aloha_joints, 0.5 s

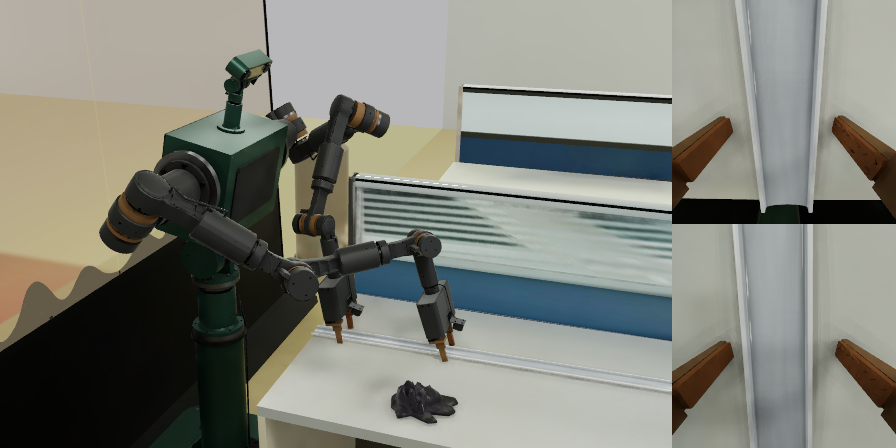R joints -26 111 61 -43 1 84 34, 623 -14 15, 30 0 -96, 1 -100 1, 72. L joints -43 123 43 -94 -117 37 -106, 364 -16 16, 17 1 -99, 1 -100 -1, 72. Base. Camera 952 -1669 939, -33 88 -34, 94 35 0
[-0.758, 2.151, 0.747, -1.636, -2.035, 0.654, -1.853, 1.00, -0.452, 1.935, 1.065, -0.751, 0.025, 1.457, 0.596, 1.00, 0.000, 0.000, 0.000]

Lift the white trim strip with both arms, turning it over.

[-0.757, 2.152, 0.747, -1.632, -2.036, 0.657, -1.855, 0.31, -0.448, 1.949, 1.070, -0.727, 0.017, 1.442, 0.598, 0.30, 0.000, 0.000, 0.000]
